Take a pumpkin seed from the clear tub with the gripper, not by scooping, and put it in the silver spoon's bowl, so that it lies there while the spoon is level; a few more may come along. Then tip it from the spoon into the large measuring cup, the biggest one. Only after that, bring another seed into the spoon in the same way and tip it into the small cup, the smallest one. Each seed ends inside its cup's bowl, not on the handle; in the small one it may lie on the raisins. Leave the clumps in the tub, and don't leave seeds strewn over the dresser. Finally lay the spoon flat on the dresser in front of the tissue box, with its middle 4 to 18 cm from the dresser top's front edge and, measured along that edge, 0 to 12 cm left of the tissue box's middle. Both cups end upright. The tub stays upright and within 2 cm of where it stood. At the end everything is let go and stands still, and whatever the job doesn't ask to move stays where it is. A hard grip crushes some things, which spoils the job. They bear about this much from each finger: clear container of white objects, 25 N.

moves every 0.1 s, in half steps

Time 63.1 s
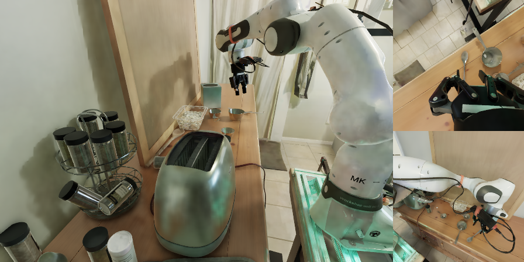C526 R565576523518597481427500431062e583499421

hold
hold
hold
hold
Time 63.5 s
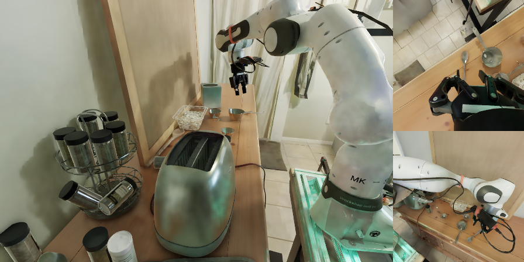C526 R565576524518597481427500431062e583499421

hold
hold
hold
hold
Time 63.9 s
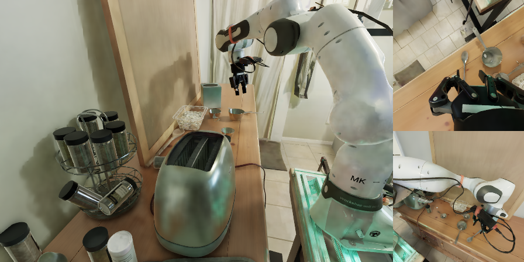C526 R565576524518597481427500431062e583499421

hold
hold
hold
hold
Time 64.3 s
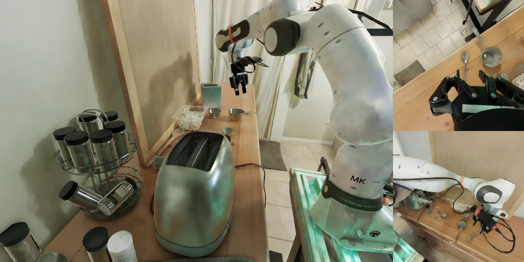C526 R565576524518597481427500431062e583499421

done
